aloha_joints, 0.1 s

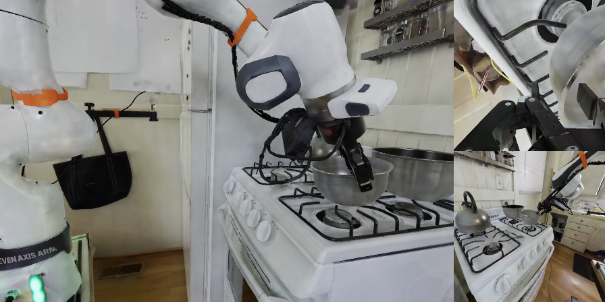R joints -68 6 38 -128 33 162 -15, 577 -317 107, 58 -7 -81, 59 72 37, 45. Camera 108 -544 232, 52 83 -17, 85 -53 3
[-1.179, 0.099, 0.669, -2.228, 0.584, 2.829, -0.262, 0.52]

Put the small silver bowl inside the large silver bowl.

[-1.166, 0.111, 0.667, -2.227, 0.548, 2.860, -0.214, 0.52]
